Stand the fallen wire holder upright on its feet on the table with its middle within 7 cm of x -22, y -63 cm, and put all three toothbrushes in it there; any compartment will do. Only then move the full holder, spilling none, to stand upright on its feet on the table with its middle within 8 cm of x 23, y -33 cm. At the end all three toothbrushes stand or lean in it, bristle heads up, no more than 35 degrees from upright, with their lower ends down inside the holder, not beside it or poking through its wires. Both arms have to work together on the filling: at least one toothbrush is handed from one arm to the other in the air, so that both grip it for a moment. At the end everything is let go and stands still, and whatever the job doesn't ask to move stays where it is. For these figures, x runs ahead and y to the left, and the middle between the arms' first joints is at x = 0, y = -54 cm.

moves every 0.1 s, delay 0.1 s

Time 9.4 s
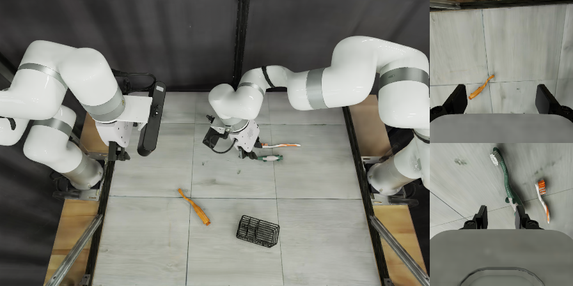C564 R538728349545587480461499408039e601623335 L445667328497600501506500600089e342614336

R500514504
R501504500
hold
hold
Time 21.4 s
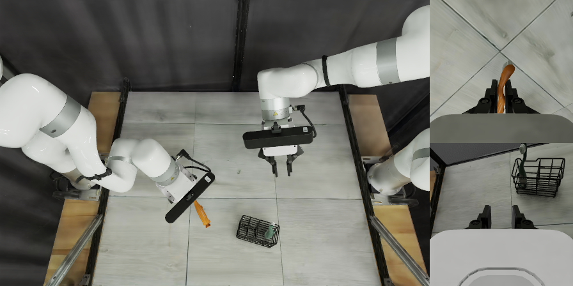C564 R553698318518568429596474500029e631604338 L484724308532594490572482567010e386601333

L528452484521529479492
L531453483523529480492
L534456481525527482492
L536457481527525482492
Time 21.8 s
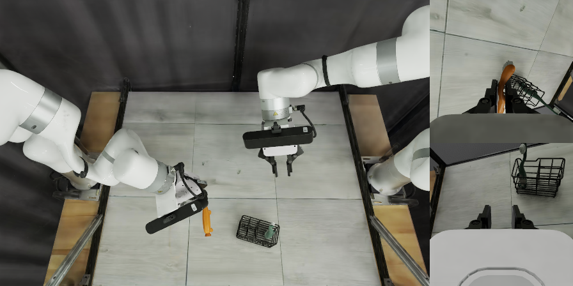C564 R553698318518568429596474500029e631604338 L496705303556583501581445520010e378601330

L538459478529524483492
L540461477530522484492
L544465475532520485492
L546468474534519486492
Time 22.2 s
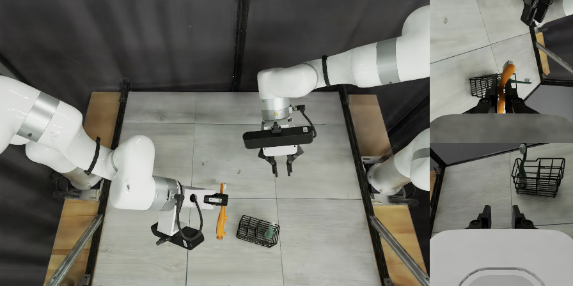C564 R553698318518568429596474500029e631604338 L512689296576564512563431464010e383601325

L547477470535517488492
L549485471535514488492
L545504470532511491492
L542518473528508493492
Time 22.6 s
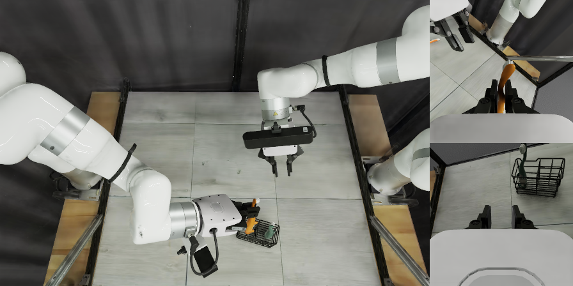C564 R553698318518568429596474500029e631604338 L532680287590538522539455419010e401603326

L525527482516505497492
L511528492505501500492
L504515498
L501506499
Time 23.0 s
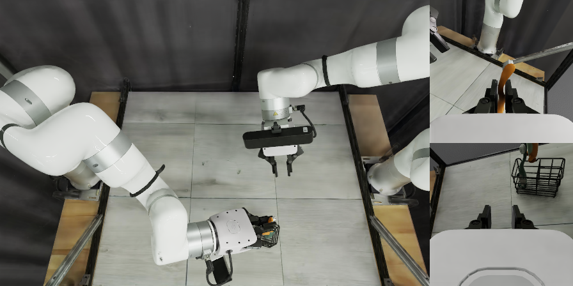C564 R553698318518568429596474500029e631604338 L541689281593529524532472410010e418610326

hold
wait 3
L499502499
L499505498501500501492
L499513498
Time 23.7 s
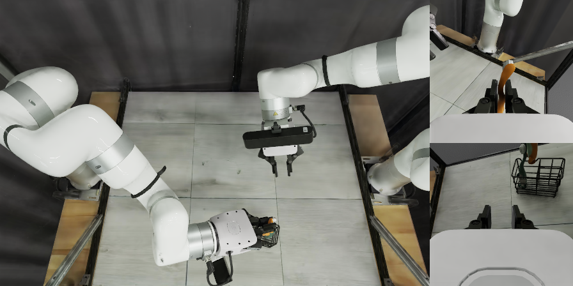C564 R553698318518568429596474500029e631604338 L541690281593529524532472409010e420610326

L499518499
L499526500
L499531500
L499535501
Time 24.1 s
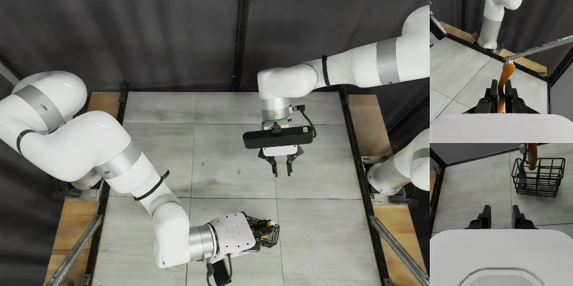C564 R553698318518568429596474500029e631604338 L541697280593529524532473409010e424613325

L499535501
L499530501
L500524501
L500515500
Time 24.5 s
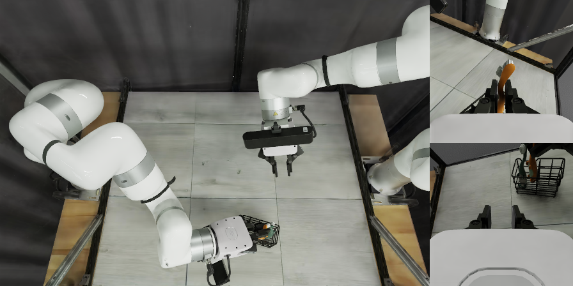C564 R553698318518568429596474500029e631604338 L541710280593529524532473409010e430618323

L500510500
L500504500
hold
hold
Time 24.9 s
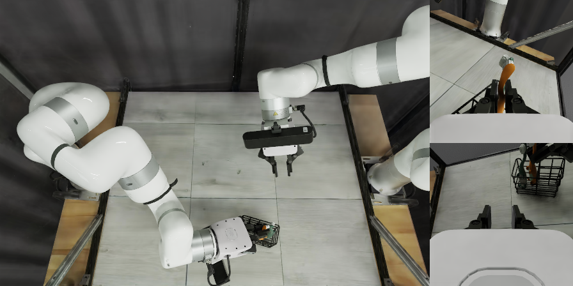C564 R553698318518568429596474500029e631604338 L541713280592530524532473409010e432620323

hold
R504504507501498502523 L500500500500501500521
R508507514501497503523 L500500500500501500521
R514511525504489509517 L500500501500500500517
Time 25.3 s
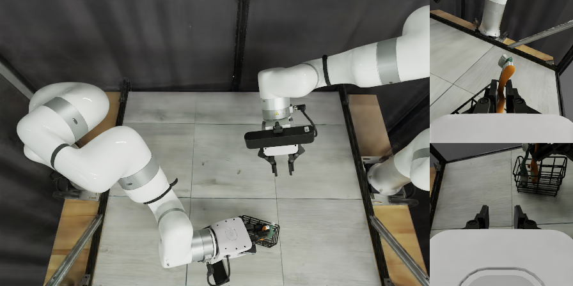C564 R554699320519569430597476502041e631604338 L541713280593529523532473409018e432619323

R518515533508480516505 L500501500500500500505
R520516536509473518500
R522517537509469519500
R521519537509468517500 L496497498
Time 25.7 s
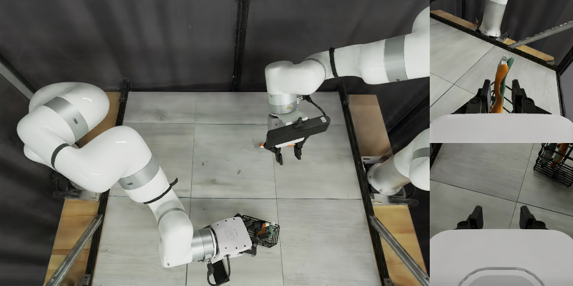C564 R561706334522581446594497534052e635603337 L541713281593529524532473409029e432619323

R522520536509467515500 L492495498
R521523534508466513500 L482489494
R522524534508465511500 L474485492
R521528531508464508500 L465479489499500503500
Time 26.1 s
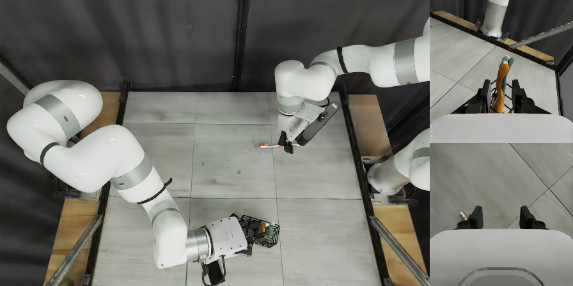C564 R570715350525592470562509578052e639601335 L536710280592530524532473409029e428616323

R520530529508463506500 L459477490499500507500
R518534522506466503500 L456473491497500515500
R515536518506470501500 L454475495495499521500
R511531509503482500500 L462472498494499518500
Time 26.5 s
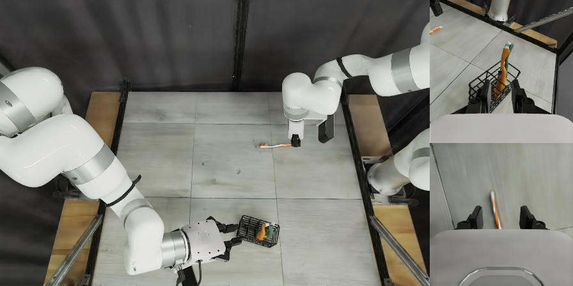C564 R576727363525597495512502599052e640601335 L518703276584549524539477411029e411607323

R508525501500493499500 L465477500495500517500
R503513501 L476483502498499510500
R502505499 L485488501499499503500
L491496501
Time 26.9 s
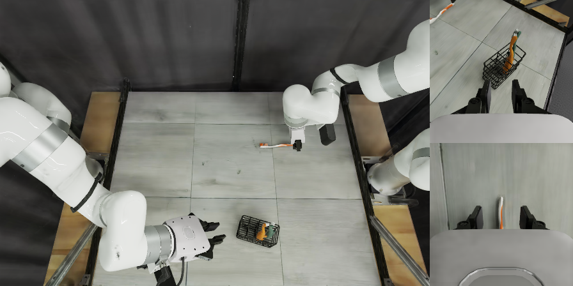C564 R579735364526597500501500600052e636602337 L505696276572566521544480413029e392602324

L497498501
hold
hold
hold
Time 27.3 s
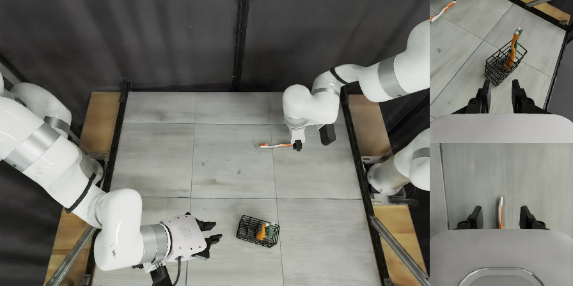C564 R579735364526597500501500600052e636602337 L504695276571567521545480413029e389602324

R500506500500501500500
R500512501
R502517500
R502520500
R502516499
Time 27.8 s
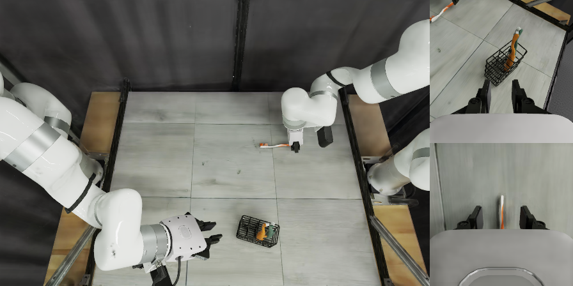C564 R578740365525597500501500600052e633603338 L504695276571567521545480413029e389602324

R502511499
R501505500500501500460
R501502500500501500460
R501500500500500500460
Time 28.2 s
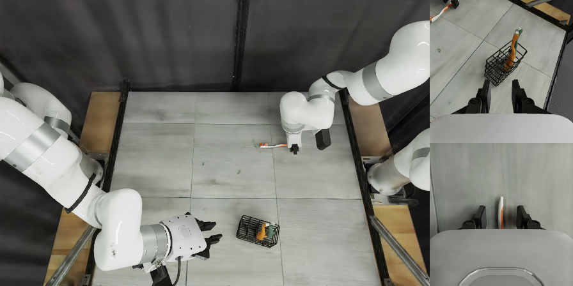C564 R578744364526597499502500600033e629605340 L504695276571567521545480413029e389602324

R501500500500500500477
R501500500500500500491
R500500500500500500495
R500500500500500500495
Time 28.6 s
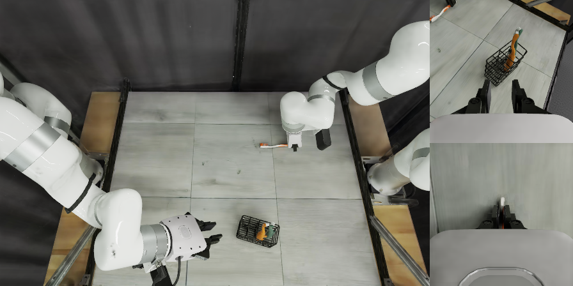C564 R579744364526597499502500600006e630604340 L504695276571567521545480413029e389602324

R500500500500500500495
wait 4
R500494500 L503497506499500500509
R500489500 L507493513498499500509
R497474499497496500495 L513487527489495501506
R495462496494493499495 L516484534481492502500
R485460492485485500495 L519481543477488502500
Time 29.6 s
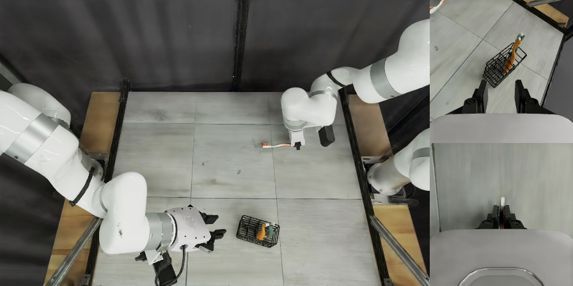C564 R580737363528596496498504600006e633603338 L507692281570570515547471417037e386601324

R481464486475476499495 L518482541474487503500
R476469485473475501495 L517484540476487504500
R473472483472476503495 L515486536479488505500
R474476481472476505495 L515487533480488506500
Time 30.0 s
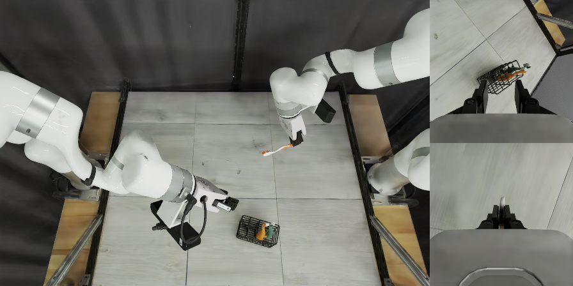C564 R574723356535590472465540585006e632604340 L514685296564577500562448441037e382601328

R472478480471477507495 L517486533479487506500
R472479478470479509495 L519484536477486508500
R471481478470480511495 L522482539476485510500
R472482478470482513495 L527480543474482512500
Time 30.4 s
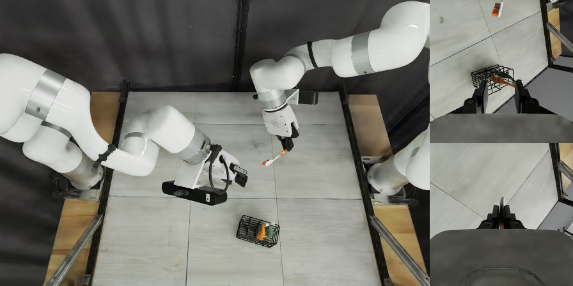C564 R564713346540575447436564542006e622610347 L519680309555582484577443473037e385601332

R472483476469483515495 L530481545473481514500
R473485477471486515495 L533486543478483513500
R473486476473488515495 L534492538482486512500
R478489481484493510495 L526503520490492507500
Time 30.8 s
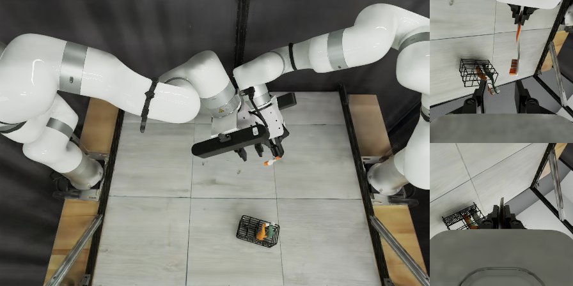C564 R553706336541555427417556496006e613618355 L530675325543583466590458513037e397602332

R483492486493497504495 L520509510497496502500
R491495493497498502495 L508507498
R497499497 L502503500
hold
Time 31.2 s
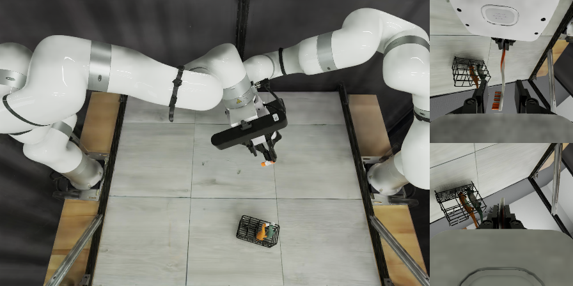C564 R548703331541549423414550486006e609622358 L536678329542583463591464520037e406604332

hold
hold
L503503498
L506507496
L509514493
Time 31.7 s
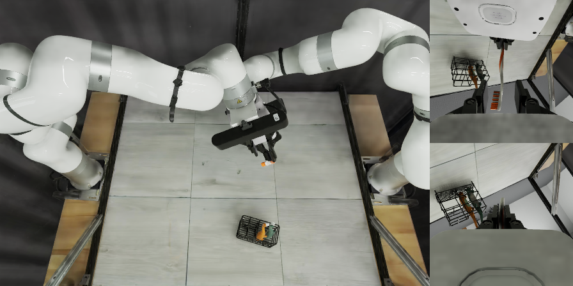C564 R548703331541549423414550485006e609622358 L537678328542583463591463521037e407605332

L510518491
L508519490
L507516491
L505511494
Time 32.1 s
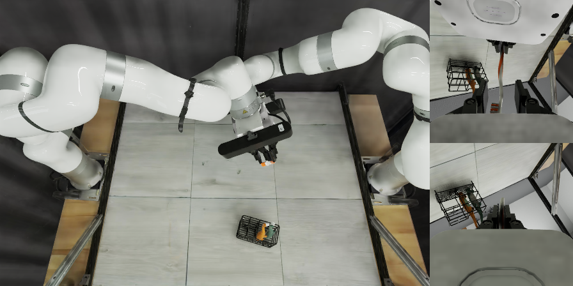C564 R548703331541549423414550485006e609622358 L541685325542583463591463521037e412606331

L503507496
L502503498499500501463
L501501499499500501463
L501499501500500500474
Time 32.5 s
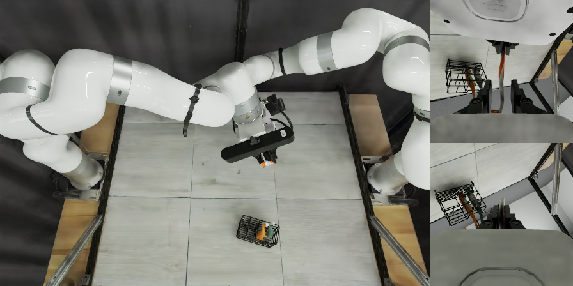C564 R548703331541549423414550485006e609622358 L542687324541583462591464521016e414607330

L500499500500500500494
hold
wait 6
R500501500500501500525
R500501500500501500525
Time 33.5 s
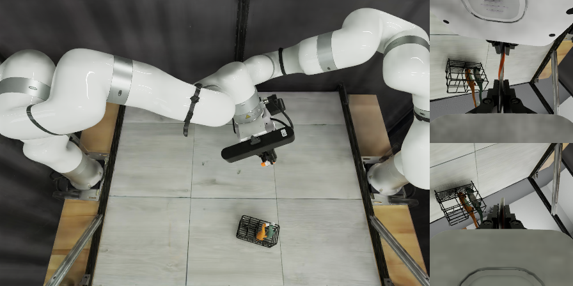C564 R548703331541549423414549486008e609622358 L542687324541583462591464521005e414607331

R500500501500500500520
R500500501500500500506
hold
hold
